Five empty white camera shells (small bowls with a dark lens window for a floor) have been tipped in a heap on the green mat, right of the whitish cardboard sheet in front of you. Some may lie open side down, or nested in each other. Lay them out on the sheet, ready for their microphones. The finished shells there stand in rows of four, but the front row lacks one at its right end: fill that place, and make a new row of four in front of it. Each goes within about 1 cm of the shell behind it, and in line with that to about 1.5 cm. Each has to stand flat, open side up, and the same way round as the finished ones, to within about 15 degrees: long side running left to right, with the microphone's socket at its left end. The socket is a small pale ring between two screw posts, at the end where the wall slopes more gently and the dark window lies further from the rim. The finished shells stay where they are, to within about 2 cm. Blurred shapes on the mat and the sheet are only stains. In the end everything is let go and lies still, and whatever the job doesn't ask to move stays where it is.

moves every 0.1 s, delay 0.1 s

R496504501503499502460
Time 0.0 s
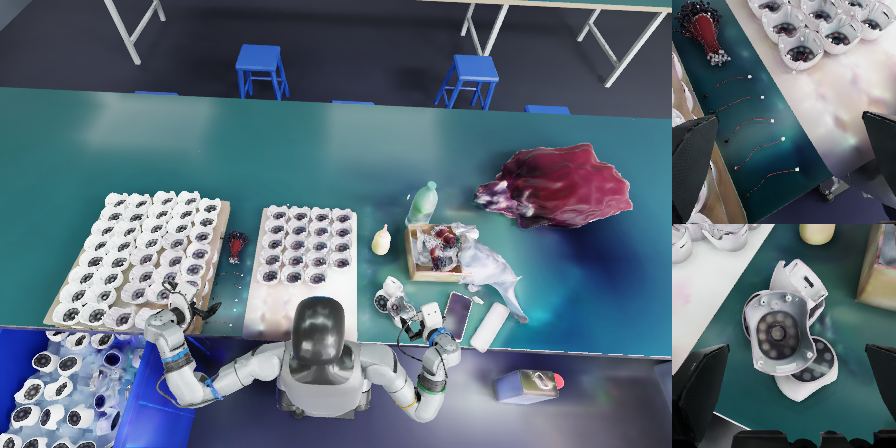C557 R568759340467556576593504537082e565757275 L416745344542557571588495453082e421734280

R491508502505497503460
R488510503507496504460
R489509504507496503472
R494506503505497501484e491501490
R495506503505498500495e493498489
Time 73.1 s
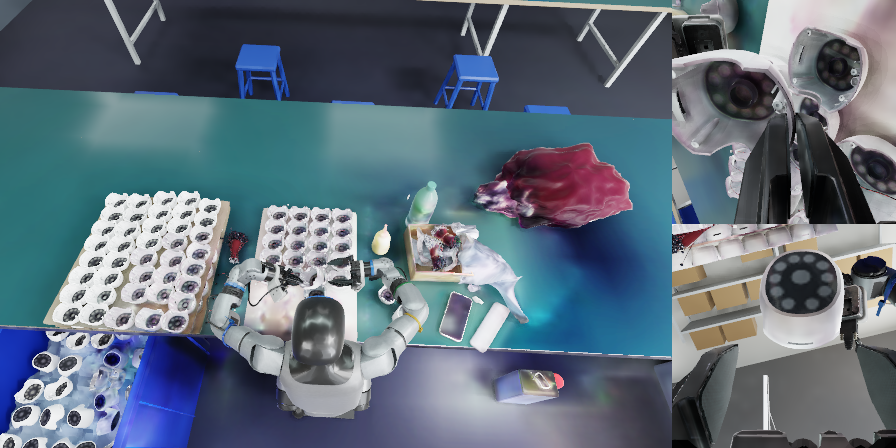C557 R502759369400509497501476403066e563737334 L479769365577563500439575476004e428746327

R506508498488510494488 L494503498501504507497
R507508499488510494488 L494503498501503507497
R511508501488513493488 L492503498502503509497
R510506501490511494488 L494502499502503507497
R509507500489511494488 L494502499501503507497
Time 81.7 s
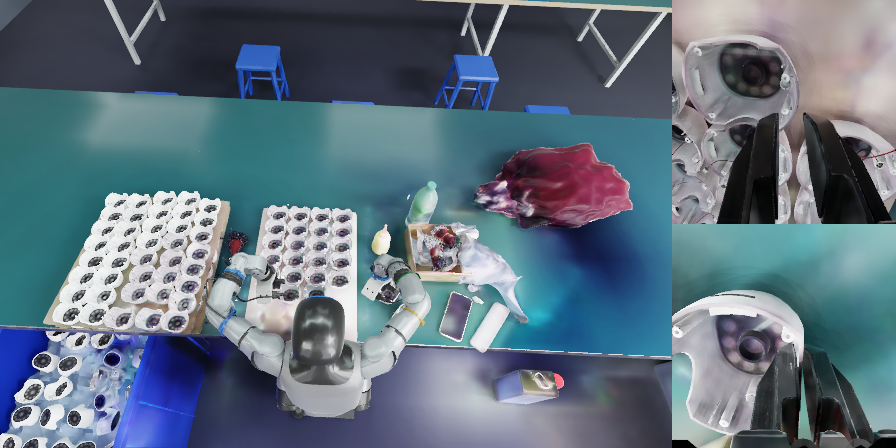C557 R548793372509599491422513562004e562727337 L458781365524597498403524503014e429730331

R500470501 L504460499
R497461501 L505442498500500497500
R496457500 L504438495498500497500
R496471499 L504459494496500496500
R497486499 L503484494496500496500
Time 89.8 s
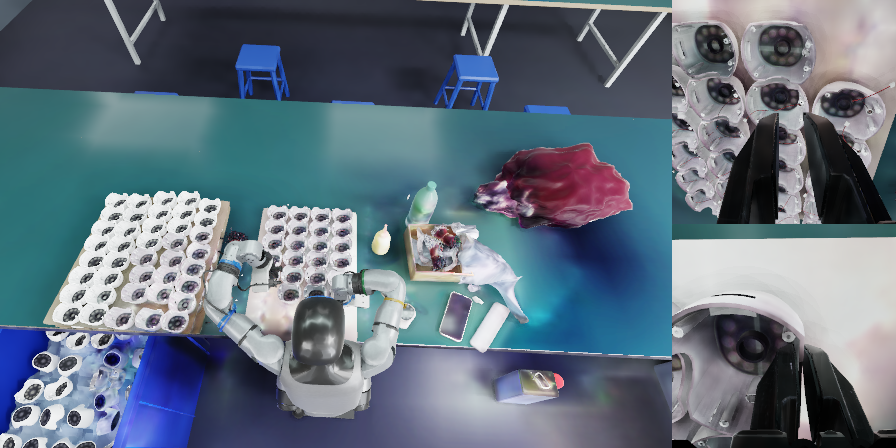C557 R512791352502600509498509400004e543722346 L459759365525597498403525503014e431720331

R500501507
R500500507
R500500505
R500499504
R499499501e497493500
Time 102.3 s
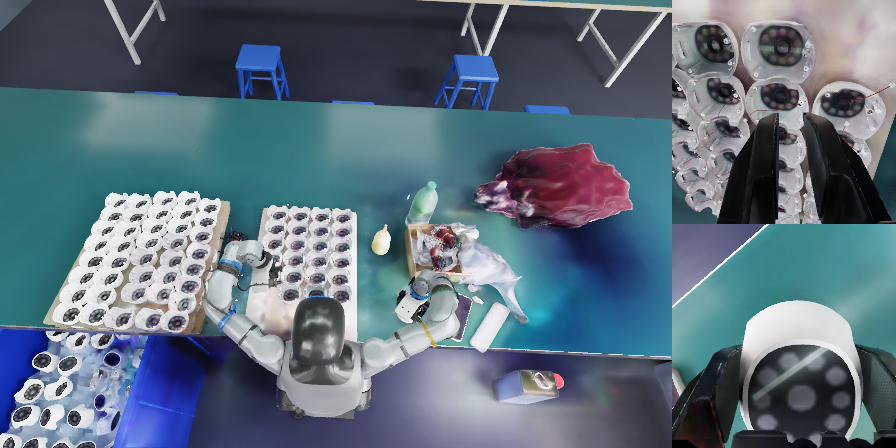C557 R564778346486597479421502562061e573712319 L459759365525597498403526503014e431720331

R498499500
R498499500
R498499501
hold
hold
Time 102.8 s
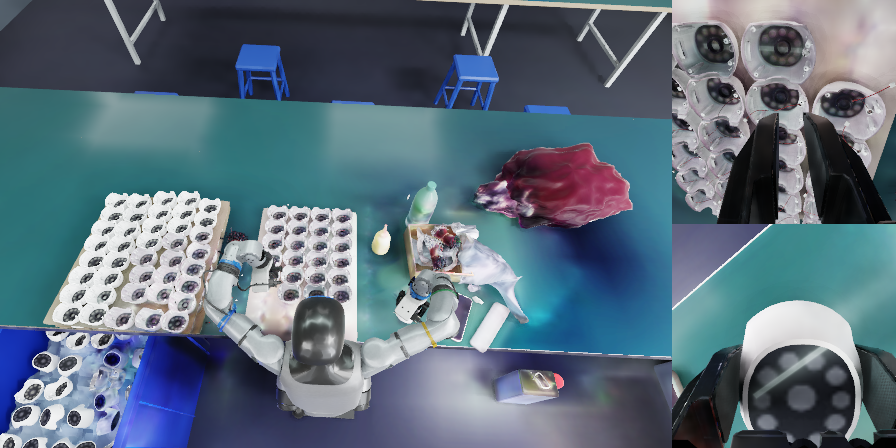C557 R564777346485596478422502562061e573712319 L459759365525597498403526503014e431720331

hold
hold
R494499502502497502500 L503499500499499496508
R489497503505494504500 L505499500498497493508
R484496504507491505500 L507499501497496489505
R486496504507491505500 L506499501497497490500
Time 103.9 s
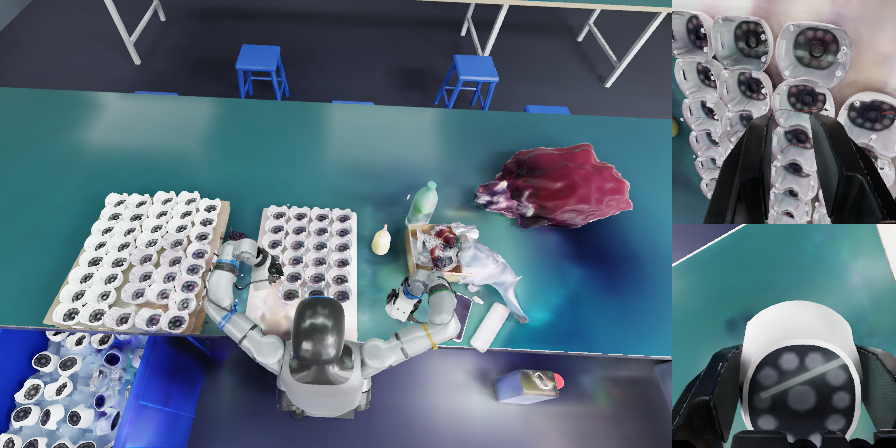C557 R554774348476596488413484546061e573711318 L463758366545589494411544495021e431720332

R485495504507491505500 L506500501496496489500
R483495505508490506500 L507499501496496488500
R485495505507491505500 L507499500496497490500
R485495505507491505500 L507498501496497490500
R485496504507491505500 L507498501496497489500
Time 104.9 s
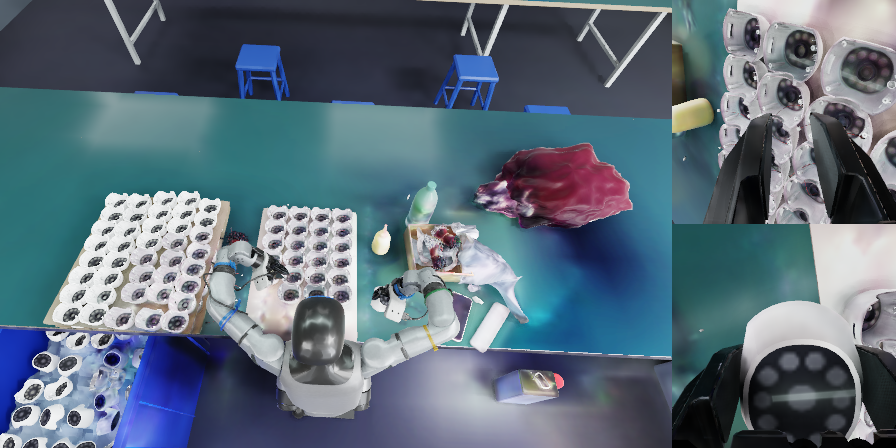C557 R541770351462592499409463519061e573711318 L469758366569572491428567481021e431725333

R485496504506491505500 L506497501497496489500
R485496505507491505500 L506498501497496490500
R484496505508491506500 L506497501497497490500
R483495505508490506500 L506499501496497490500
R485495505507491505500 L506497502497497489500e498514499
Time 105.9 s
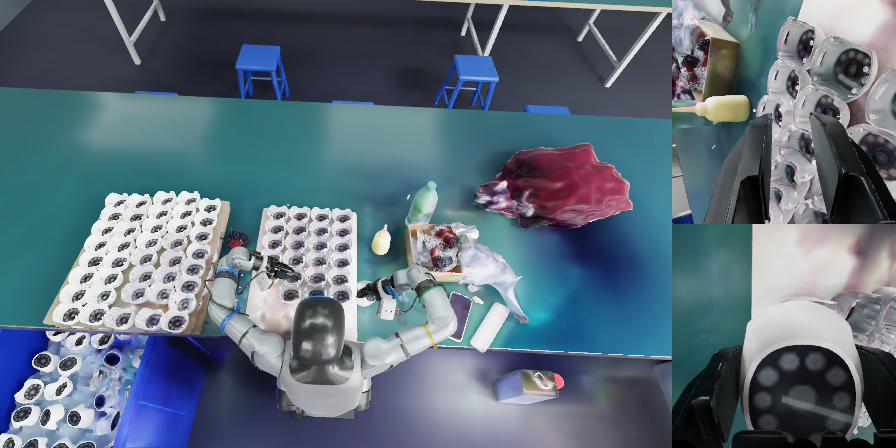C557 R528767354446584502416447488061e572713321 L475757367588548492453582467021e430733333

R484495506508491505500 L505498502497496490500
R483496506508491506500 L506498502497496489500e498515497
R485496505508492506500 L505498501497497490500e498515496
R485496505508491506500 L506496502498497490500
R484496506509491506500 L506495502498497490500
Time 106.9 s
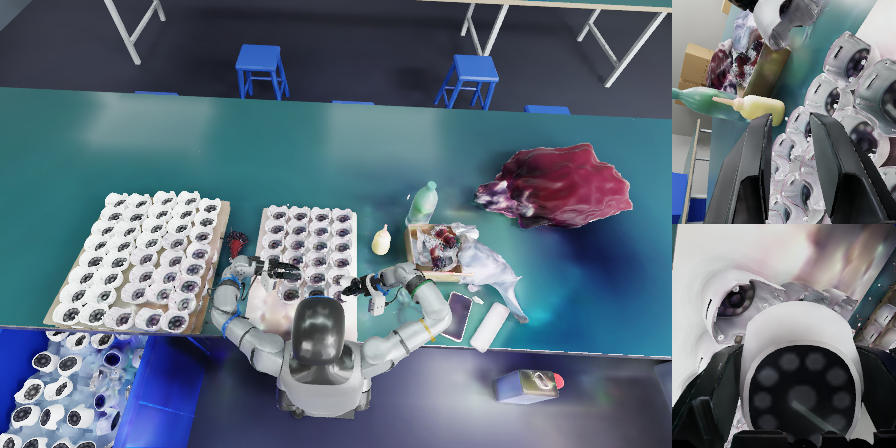C557 R516765356433574502432439460061e570716325 L480757369598521498480587456021e430741331

R485496506508492506500 L505500501498497491500e501516495
R485496506509492506500 L504497502498497491500
R484495506509491506500 L504496502498497491500
R484495507509491507500 L505498501497497490500
R485495506508492506500 L504499501497497491500
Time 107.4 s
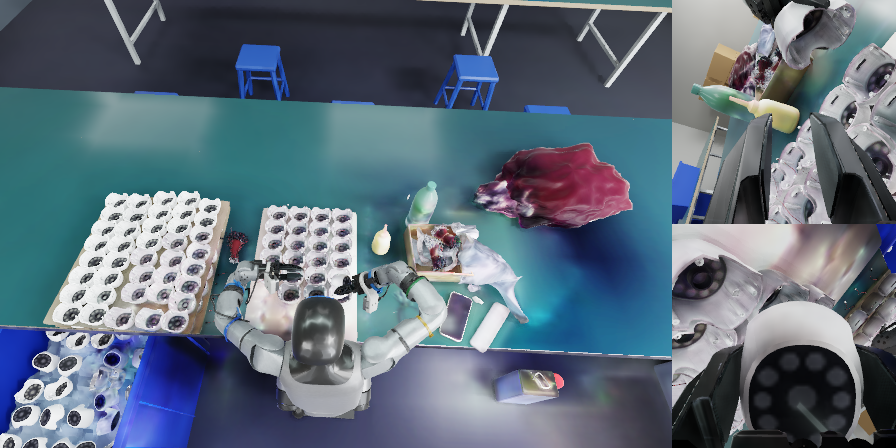C557 R509765358427568500443438446061e569718329 L482757369600507502495587451021e431747330

R487495506508493506500 L504500500498498492500
R487495505508493505500e497509505 L503500501498498493500
R488495506507493505500 L503500500498498494500e502513494
R489494506507494505500 L502500500498498494500e502513494
R491493505507494504500 L503498500498498495500
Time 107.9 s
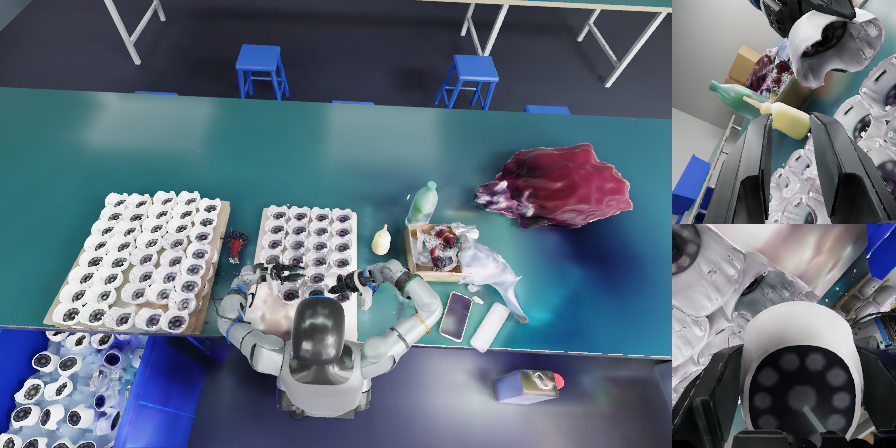C557 R504765359422562496454439436061e567722332 L484757370600494507509584447021e433752329

R491494504506495504500 L502497501499498496500
R492495503505496503500 L502499500499499496500
R493495503505496503500 L502500499499499496500
R494495504505497503500 L502500499499499496500
R493495503505496504500 L501501499499499497500
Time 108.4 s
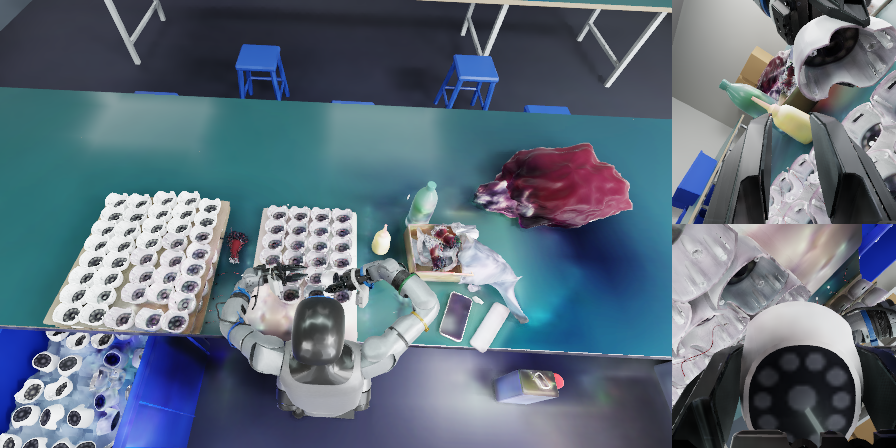C557 R501764360420560495460440431061e565723334 L485757370599488510515583446021e434755328

R494495503505497503500 L502500498
R494495503504497503500 L502500498499500498500e503509496
R494495503504497503500 L501501499499500497500e503509495
R494495503504497503500 L501500499
R495495502504497503500 L500499500500499498500
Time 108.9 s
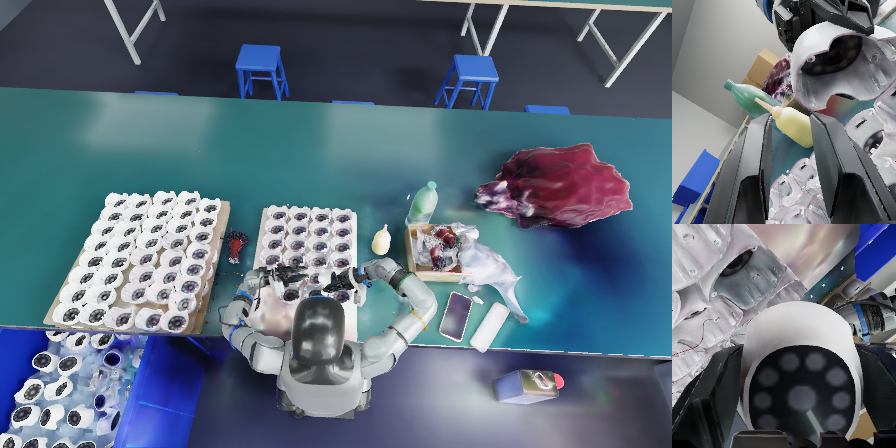C557 R499764361419558494464441428061e564724335 L486757370598484510519581445021e435757327

R495495502504497503500 L501498499500499497500
R494495502504497503500 L502500498499500497500
R494495503505497503500 L502500498499500497500
R494495502504497503500 L502500498
R495495502504497503500 L501500499499499497500
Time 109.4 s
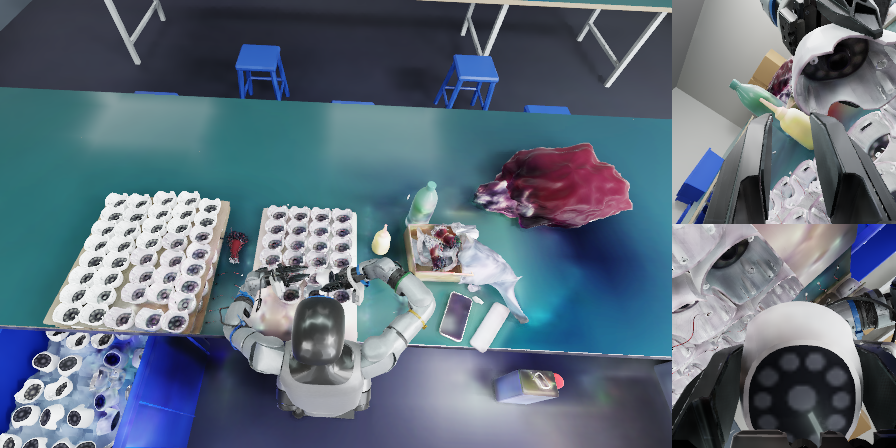C557 R497764361417556493468442425061e563724336 L487757371597480512523580444021e435758327

R495495502504497503500 L502501498e503507496
R496495502504498502500 L502500498
R497495502503498502500 L501500498
R499495501 L500500498
R499495501 L501501497
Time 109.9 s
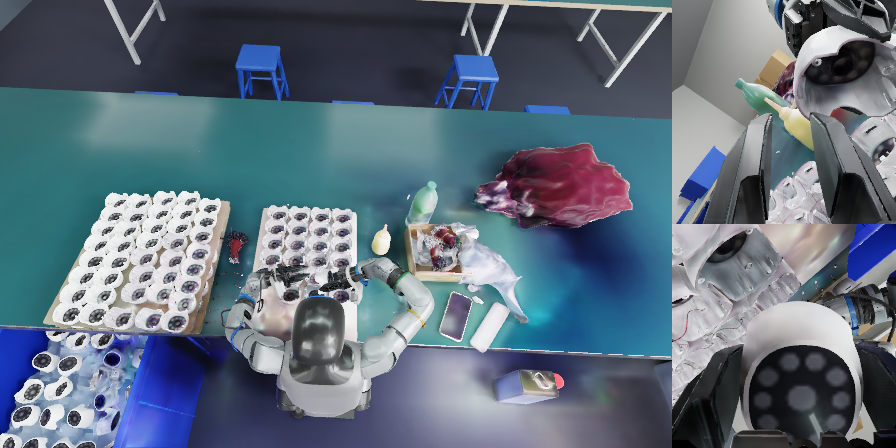C557 R497764361417555492470443424061e563725336 L487757371597478514526579444021e436760326

R499495501 L501500498
R499496501
R499496501
R499498500
hold
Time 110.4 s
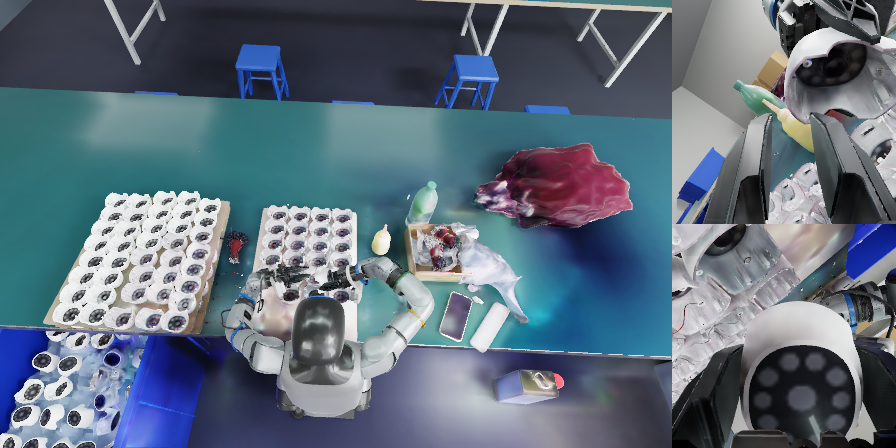C557 R496763362416554492471444422061e563725336 L487757370597479513525579444021e436760326

hold
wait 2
L505498501499500499500
L511496501499501498500
L510497501
L511497501
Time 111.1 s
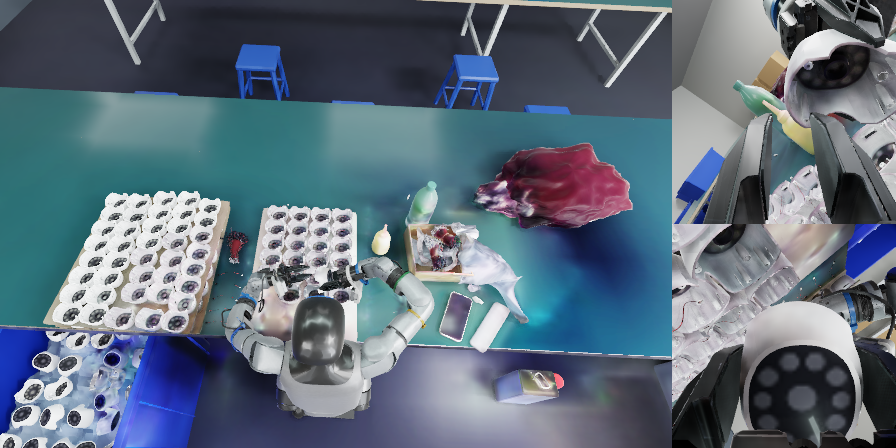C557 R496763362416554493471444422061e563725336 L489756370597478512525578443021e436760326

L511496502
L513496501
L511496501
L509496501
L508496501
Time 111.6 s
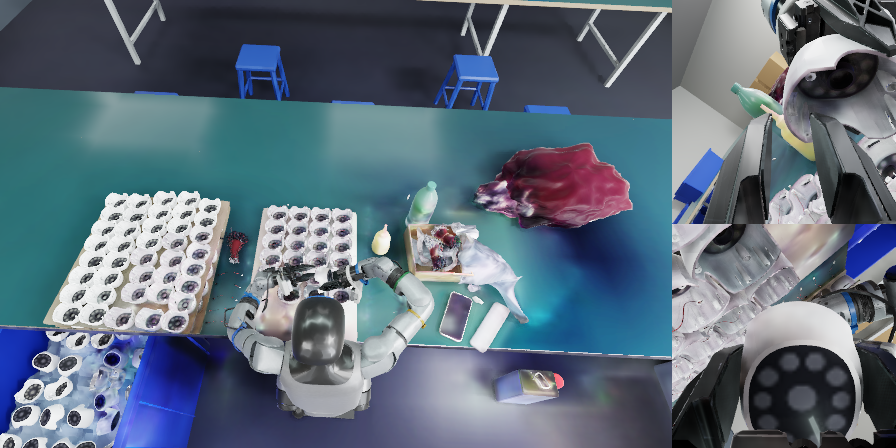C557 R496763362416554493471444422061e563725336 L493756371597478513525578443021e437761326

L507496501
L508496501
L507496501
L506497500
L504497500500500500479
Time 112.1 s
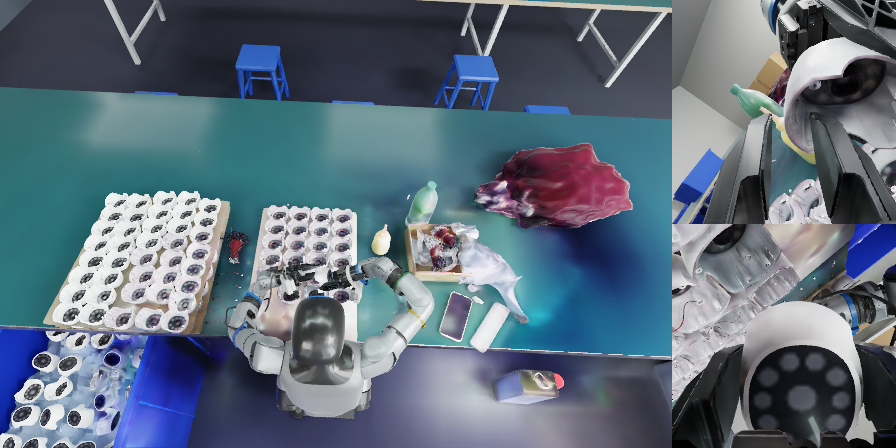C557 R496763362416554493471444422061e563725336 L495755371597478513525578443021e438761327

L503497500500500499479
L502498500501500499491
L502499500
L502499500
L501498500
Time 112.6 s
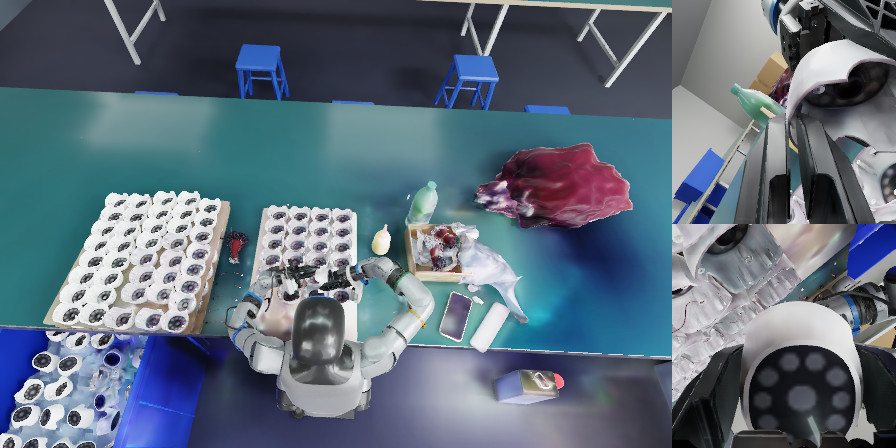C557 R497763362416554493471445422061e563725336 L496755372597478513525578443005e438761327

hold
hold
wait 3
R500499500500500500515
R500499500500500500515
R500500500500500500510
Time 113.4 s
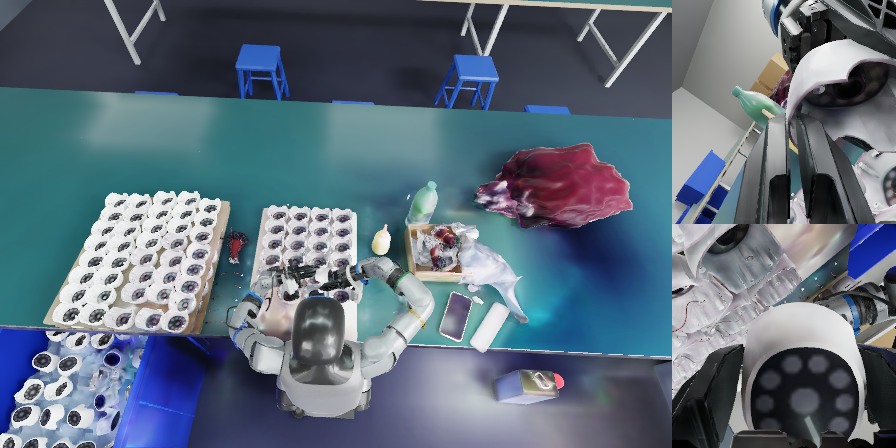C557 R497763362416554493471445422074e563725336 L496754371597477512526578443005e438761327

hold
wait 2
R505496500
R510493501
R513491500
R511493501
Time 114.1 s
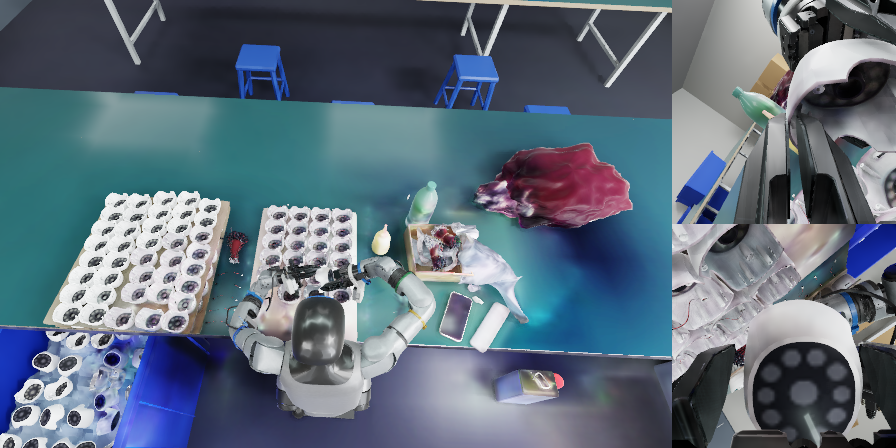C557 R499761362416553493471444423074e564724335 L496754372597477512526578443005e438761327

R512493501
R514493501
R517492503
R516492503
R514493502
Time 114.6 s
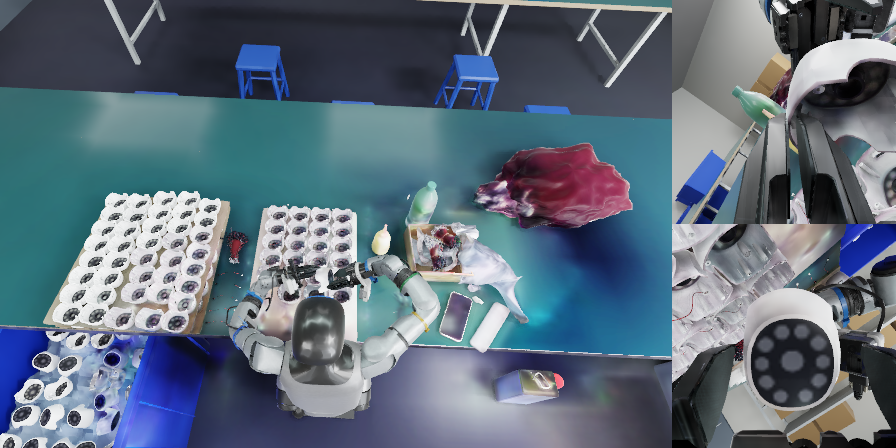C557 R504757362415553492472444422074e566722333 L496754372597477512526578443005e438760327

R510496502 L495503498502501507497
R506499501 L489505497505502513497
R503501501 L489505497506502513497
R503501501 L491504495507503513497
R502501501 L489505495507503515497
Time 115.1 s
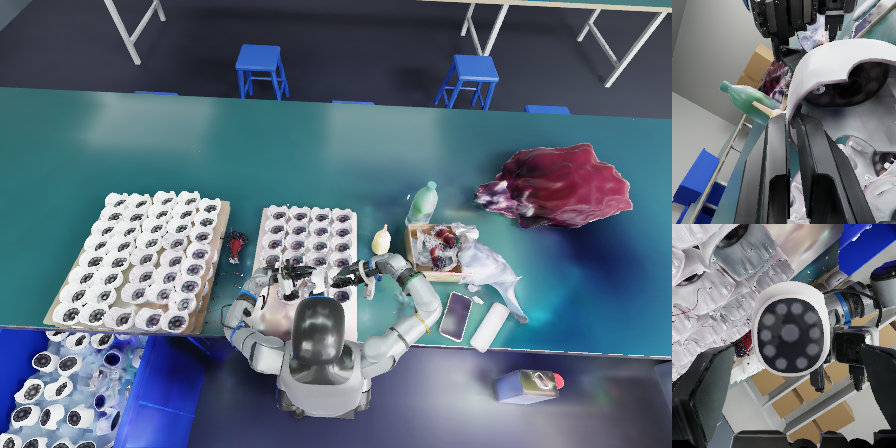C557 R506756362415553492472444422074e566721332 L492756371599490510514584447005e435757327

R502501501 L490506496506503514497
R502501501 L490506496507504514497
L488507496508503516497
L487506498507502514497
L488507496507503515497
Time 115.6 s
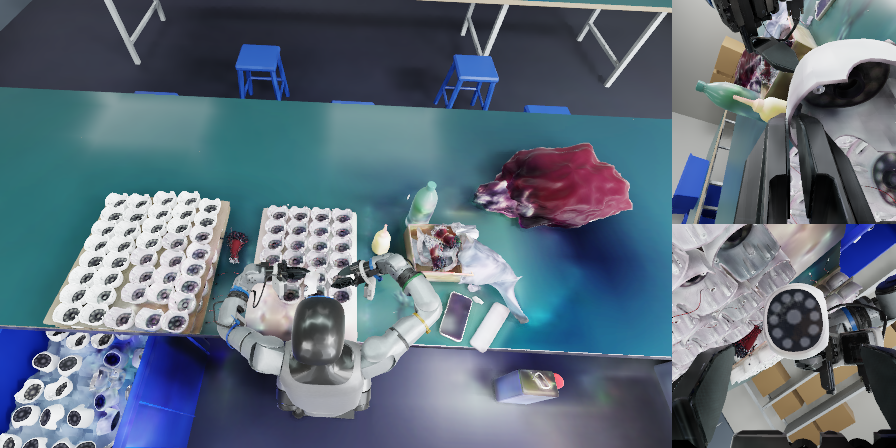C557 R506756362416553492472444422074e566721332 L487758369599509507494589455005e431753327

L487506496507503515497
L487507498506502515497
L488507497507502515497
L487507497508503516497
L487506498507502514497
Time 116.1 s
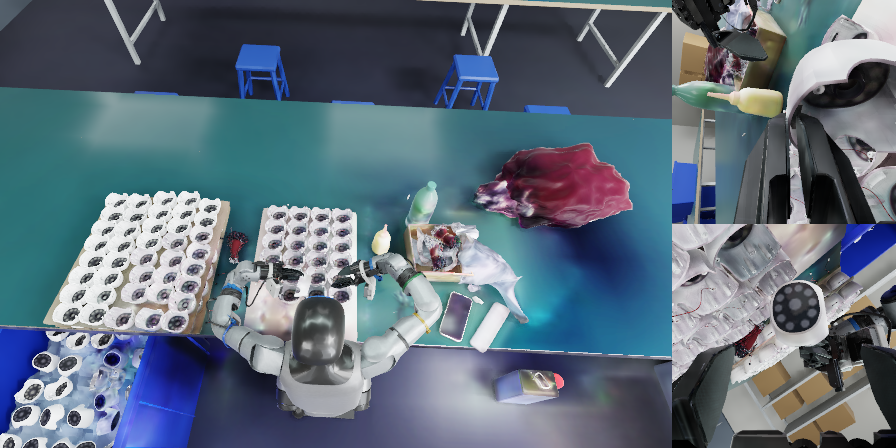C557 R506756362416554493471444422074e566720332 L481761368595532504471589464005e428747326

L488505498507502514497
L485506498508502516497
L486505498508502515497
L486505499508502515497e498497498
L485506498508502516497e497497497
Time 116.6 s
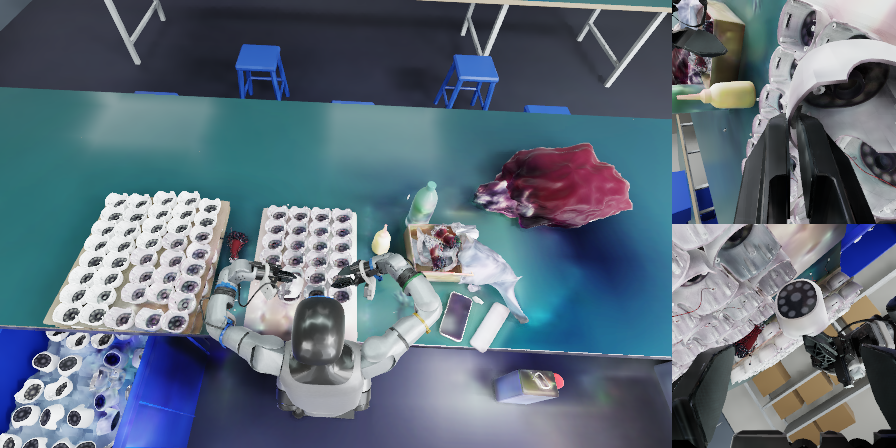C557 R506756362416554493471444422074e566720332 L475764366586551505452584474005e426744325

L487505499507502513497
L486506499507501515497
L484508499507502516497
L485506500507501515497
L485507500507501515497
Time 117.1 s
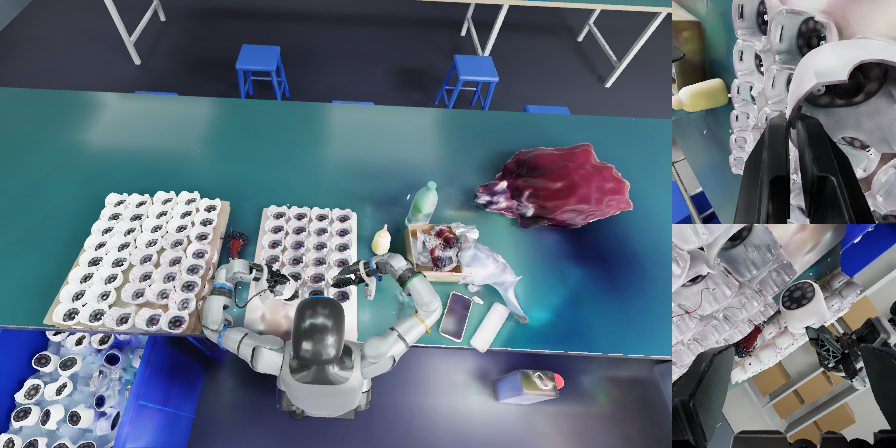C557 R506756362416554493471444422074e566720332 L469766365574567507435574484005e425742323

L484506499508502516497
L485507499507501515497
L484507499507501515497
L483508499508501516497
L484506500507501515497
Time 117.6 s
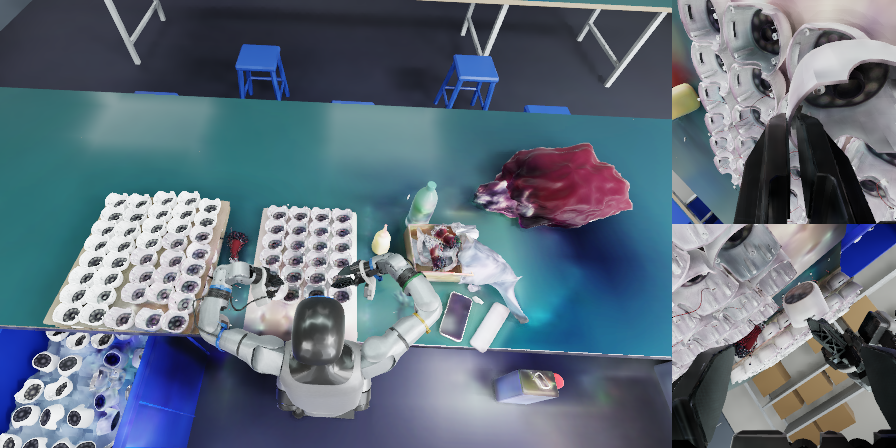C557 R506756362416554493471444422074e566720332 L463769364559580512420560494005e423740321

L484506500507501515497
L483507501508501516497
L483506501507500515497
L483506501507501515497
L483505501507500515497
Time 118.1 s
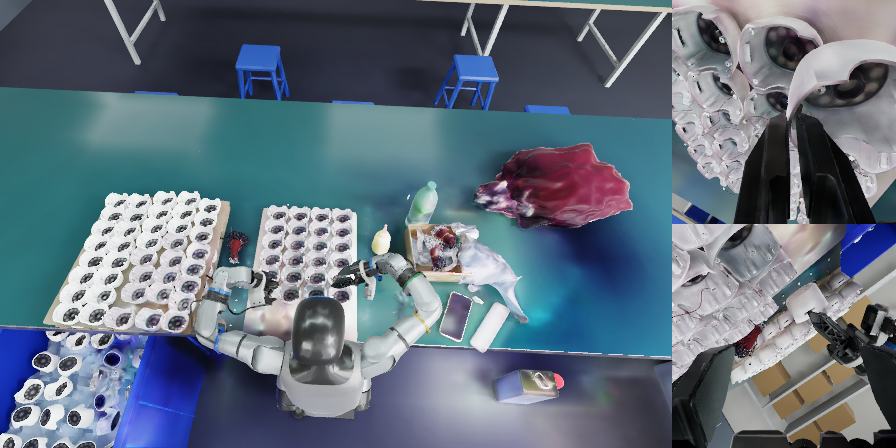C557 R506756362416554493471444422074e566720332 L458771363543588518410544502005e422738319

L483506500507500515497
L488507503506500510497
L492508505504499505497
L496509506502499502497
L495509505
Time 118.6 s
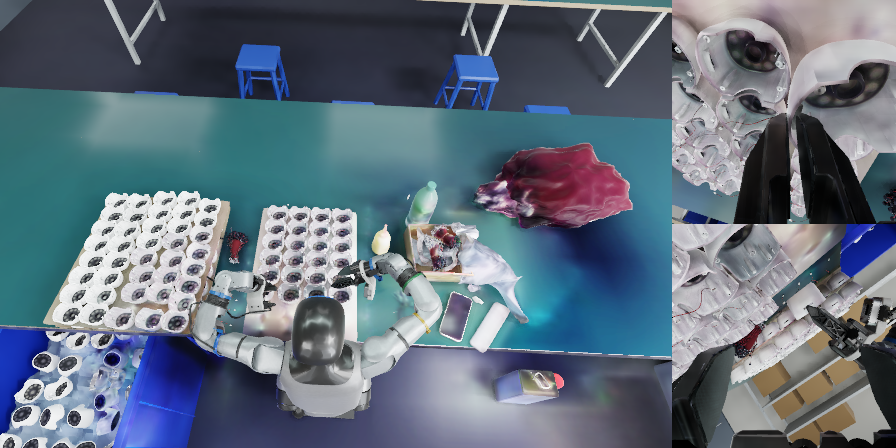C557 R506756362416554493471444422074e566720332 L454775363531592523405531506005e421739317

L496509505
L495509504
L495508504
L495507504
L496506504
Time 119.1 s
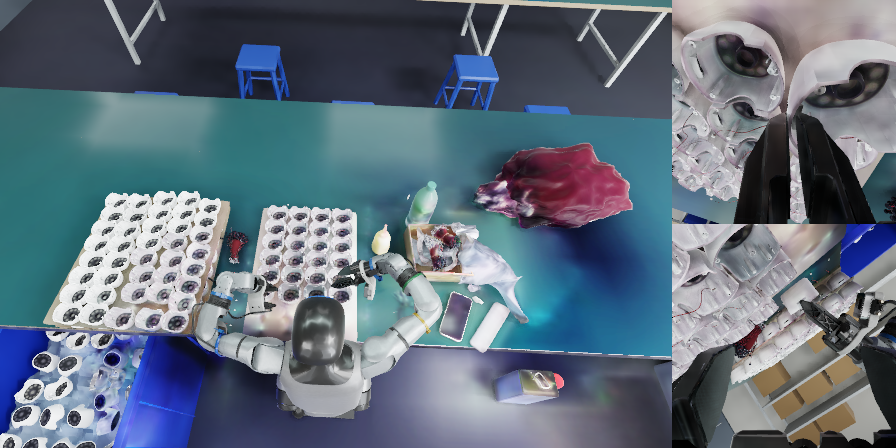C557 R506756362416554493471444422074e566720332 L454778364531592523405530507005e422742318

L496506503
L496505503501498502497
L496505503
L496505503
L497505503
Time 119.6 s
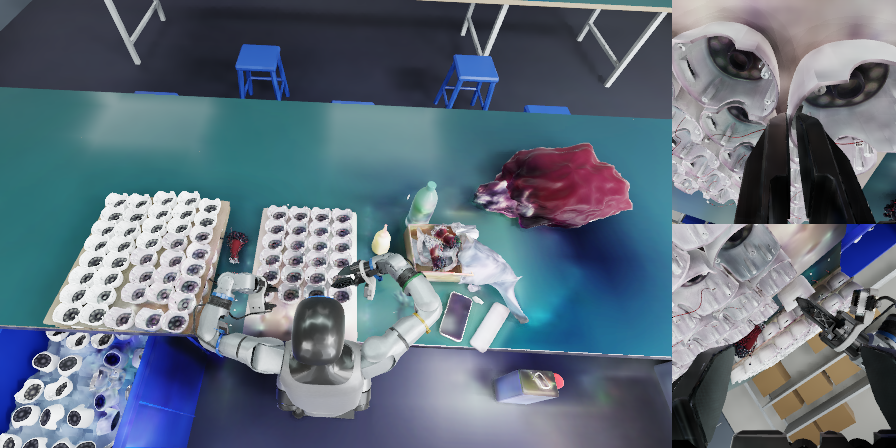C557 R506756362416554493471444422074e566720332 L454780364530592524405529506005e423744318

L496505503
L496505503
L496505503
L496505503
L496506503
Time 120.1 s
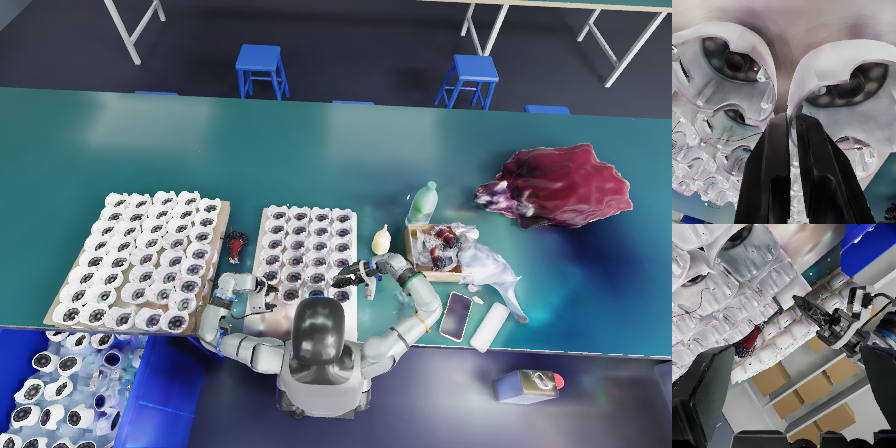C557 R506756362416554493471444422074e566720332 L454782365530592524405529506005e423745318

L496506502
L496504502
L496502502e499496500
L497502502
L496502502
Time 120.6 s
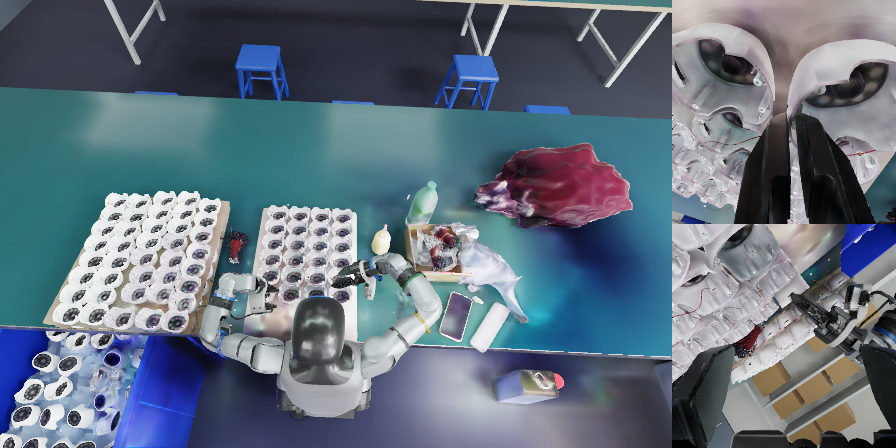C557 R506756362416554493471444422074e566720332 L454783365530592524405530506005e423746318

L497501502
L497500501
L498500501
hold
hold
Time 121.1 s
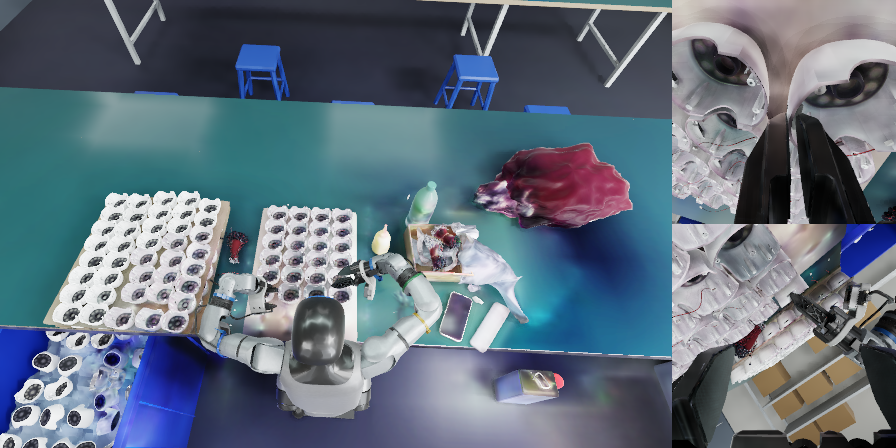C557 R506756362416554493471444422074e566720332 L453783365529592525404529505005e423745318

hold
L500501502501500502497
L501502504
L502503503
L502505501
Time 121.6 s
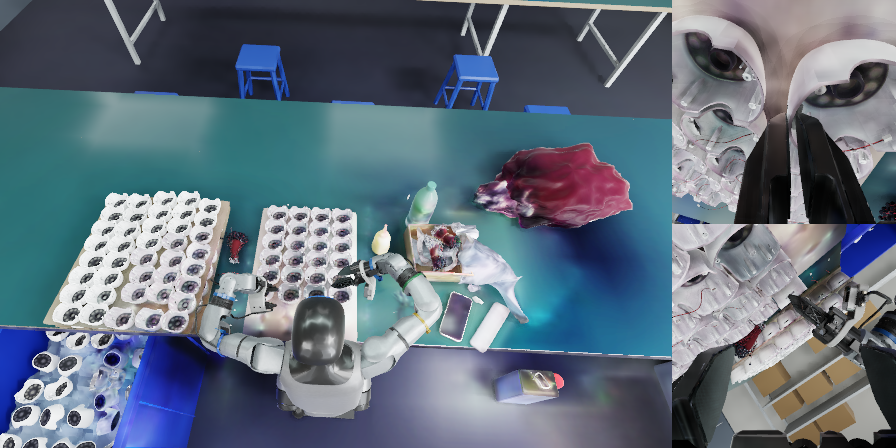C557 R506756362416554493471444422074e566720332 L453783366528593526404527506004e423746318

L500504500500499501514
L501503500500499500510
L501501500500500500506
hold
hold
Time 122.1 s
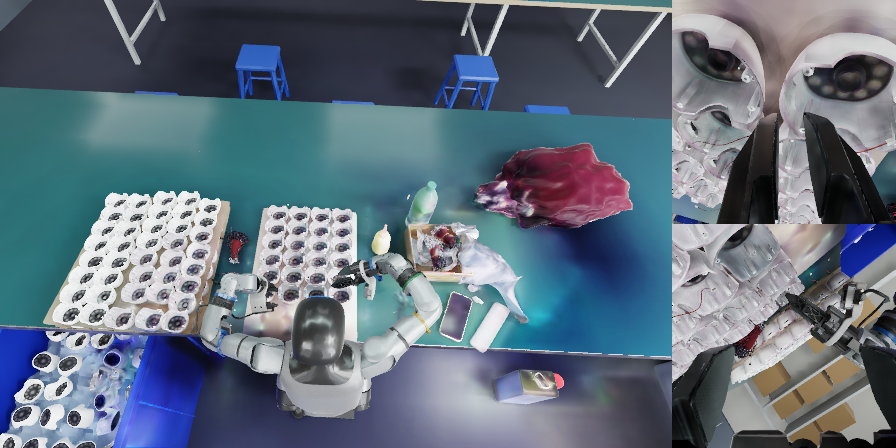C557 R506756362416554493471444422074e566720332 L453784367527593526404527505014e423746319

hold
L501495499
L501489499
L502478498
L502471498
L494466494498496494500
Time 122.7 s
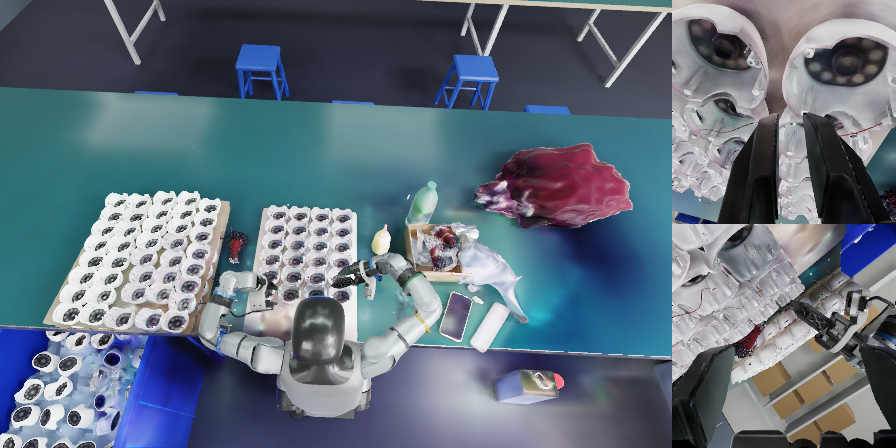C557 R506756362416554493471444422074e566720332 L453777367526593528403525505014e422741318

L487467489496491489500
L482466487496487486540
L485463488497488483540
L485461489498488483540
L483459490499487483536
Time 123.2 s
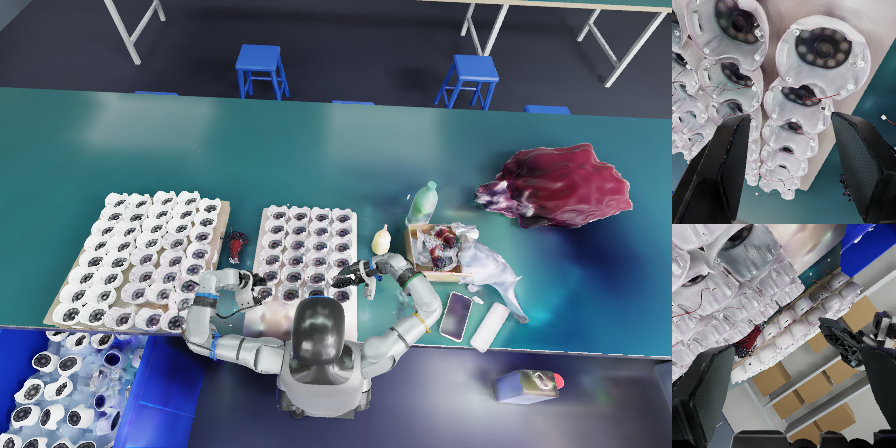C557 R506756362416554493471444422074e566720332 L444763361535590527409539488058e420729312

L490472495500492488524
L498483500502497493510
L504493502502500495500
hold
L500497501
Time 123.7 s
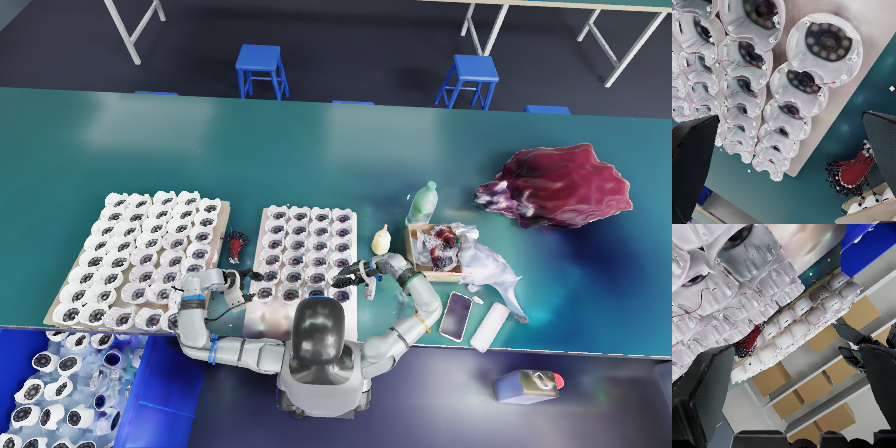C557 R506756362416554493471444422074e566720332 L442757360542586529414548481081e420723308

L499498501
hold
hold
hold
hold
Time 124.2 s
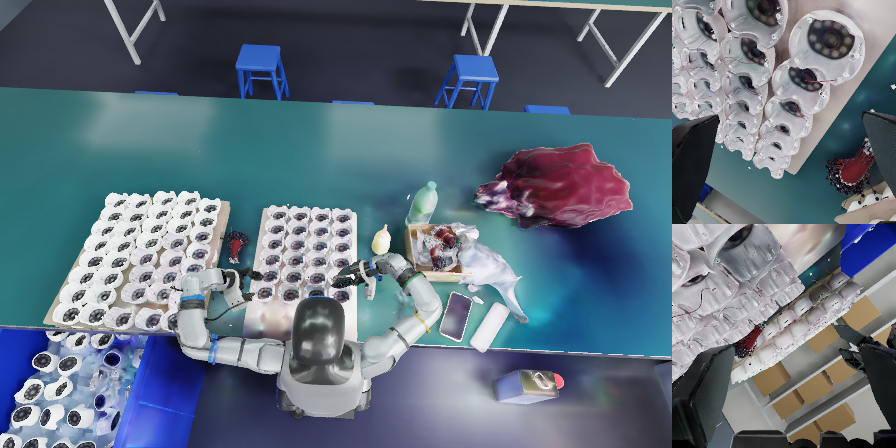C557 R506756362416554493471444422074e566720332 L442756360542585530415549481081e420723308

hold
hold
hold
hold
hold
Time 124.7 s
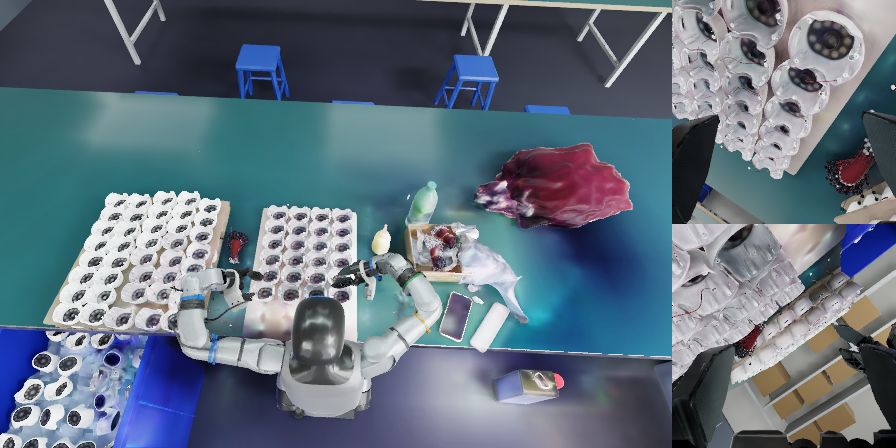C557 R506756362416554493471444422074e566720332 L442757360542585530415549481081e420723308

hold
hold
hold
hold
hold
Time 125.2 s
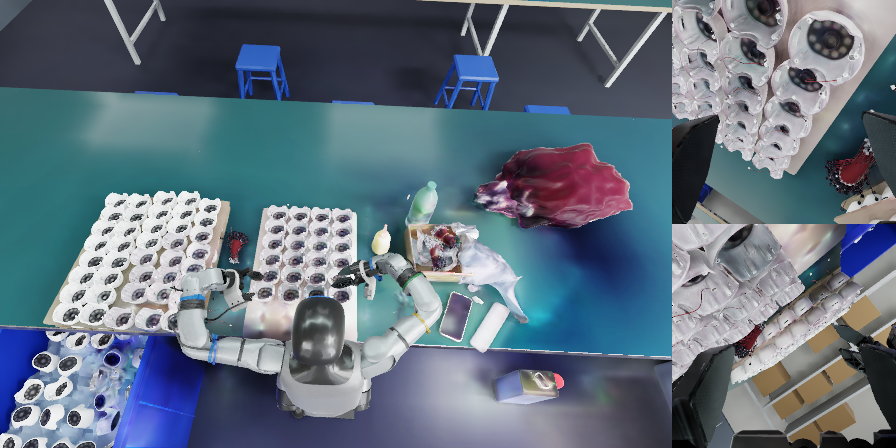C557 R506756362416554493471444422074e566720332 L442757360542585530415549481081e420723308

done
